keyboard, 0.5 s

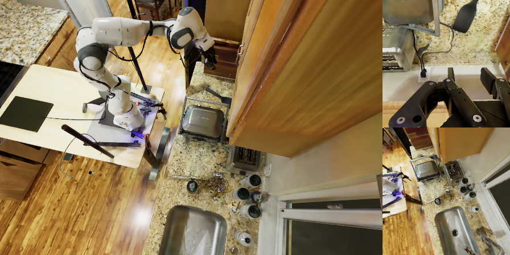R 135 854 766, 47 88 -10, 24 -1 97, 41. Camera 1355, 0 92 40, 100 0 0

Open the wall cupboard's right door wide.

> d36 r109 s14 k3 q1 l13
